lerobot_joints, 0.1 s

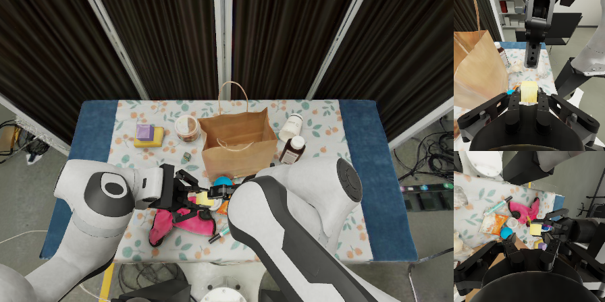R joints 32 -23 -3 -158 56 144 114, 345 22 243, 5 61 -79, -13 79 60, 68. L joints -7 -22 1 -164 -70 128 87, 340 78 201, 8 -76 -64, -99 -11 0, 29. Camera 201 -14 879, 39 6 -92, 10 -99 -2
{"right_j1.pos": 31.7, "right_j2.pos": -23.4, "right_j3.pos": -2.8, "right_j4.pos": -157.8, "right_j5.pos": 55.6, "right_j6.pos": 143.6, "right_j7.pos": 114.0, "right_grip.pos": 80, "left_j1.pos": -6.9, "left_j2.pos": -21.8, "left_j3.pos": 1.5, "left_j4.pos": -164.5, "left_j5.pos": -70.0, "left_j6.pos": 127.8, "left_j7.pos": 86.8, "left_grip.pos": 34}

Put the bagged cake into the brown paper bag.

{"right_j1.pos": 28.1, "right_j2.pos": -21.9, "right_j3.pos": -2.7, "right_j4.pos": -155.9, "right_j5.pos": 43.4, "right_j6.pos": 139.4, "right_j7.pos": 115.6, "right_grip.pos": 94, "left_j1.pos": -5.8, "left_j2.pos": -21.4, "left_j3.pos": 2.0, "left_j4.pos": -163.2, "left_j5.pos": -65.8, "left_j6.pos": 128.0, "left_j7.pos": 84.5, "left_grip.pos": 22}
